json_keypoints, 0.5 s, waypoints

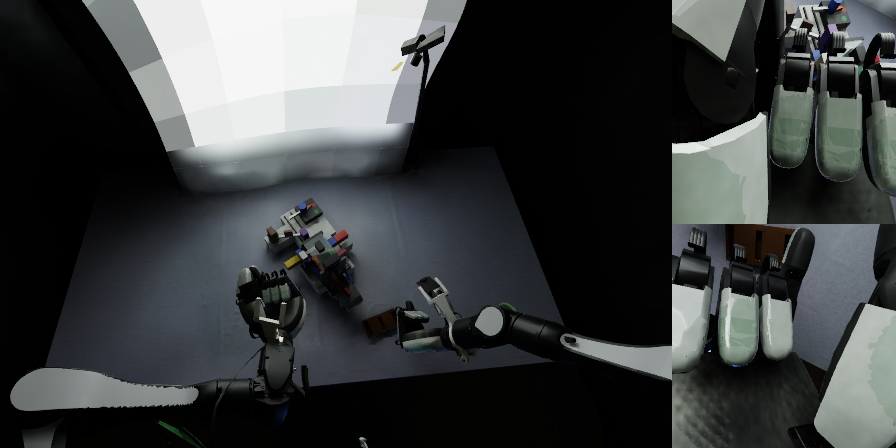R 348 -202 112, 56 -40 -73, 38 -65 65, 47, tips 50 111 67, 57 43 74, 21 75 0, 32 74 -16, 44 72 -32. L 392 149 273, 67 73 11, 54 -38 -75, 10, tips 37 -90 65, 38 -58 71, 15 -76 5, 31 -74 -7, 46 -73 -20. Camera 135 9 953, 45 -5 -89, -11 -99 0
{"right": {"points": [281.0, -155.0, 199.2, 335.6, -180.6, 90.2, 361.2, -224.3, 133.7], "thumb": [50.4, 111.4, 67.0], "index": [57.3, 42.6, 73.5], "middle": [20.9, 75.2, 0.1], "ring": [32.0, 74.0, -15.8], "little": [43.9, 72.3, -32.3]}, "left": {"points": [311.2, 61.6, 260.5, 400.2, 143.6, 262.0, 383.9, 155.2, 284.8], "thumb": [37.1, -90.1, 65.3], "index": [38.4, -58.2, 70.9], "middle": [15.4, -75.6, 4.7], "ring": [30.5, -74.4, -7.1], "little": [45.8, -72.9, -19.7]}}

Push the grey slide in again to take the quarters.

{"right": {"points": [275.5, -78.5, 174.2, 336.3, -67.0, 64.8, 379.2, -108.5, 109.8], "thumb": [50.4, 111.8, 67.0]}, "left": {"points": [305.6, 200.0, 187.7, 394.5, 253.9, 250.3, 369.7, 252.5, 276.3], "thumb": [37.1, -89.4, 65.1], "index": [38.3, -58.9, 70.6], "middle": [15.5, -75.6, 4.8]}}
